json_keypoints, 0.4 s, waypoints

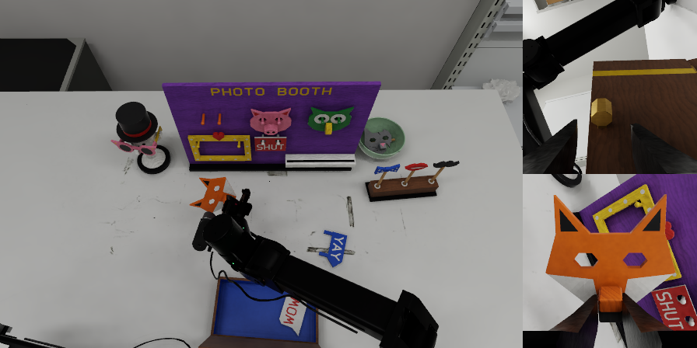R 361 87 148, 87 24 -44, 50 -38 78, 18. L 24 46 152, 20 -98 7, 25 -2 -97, 38. Camera 5 0 908, 49 1 -87, 1 -100 -1
{"right": {"points": [257.2, 58.3, 200.7, 351.5, 94.5, 133.3, 370.5, 80.3, 162.8]}, "left": {"points": [-0.7, 163.6, 143.8, 30.7, 45.8, 124.2, 16.5, 46.9, 180.1]}}

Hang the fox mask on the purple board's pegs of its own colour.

{"right": {"points": [311.5, 102.7, 201.9, 428.8, 126.2, 188.9, 431.6, 107.2, 194.5]}, "left": {"points": [-0.7, 163.5, 143.9, 30.8, 45.8, 124.0, 16.4, 46.8, 180.5]}}
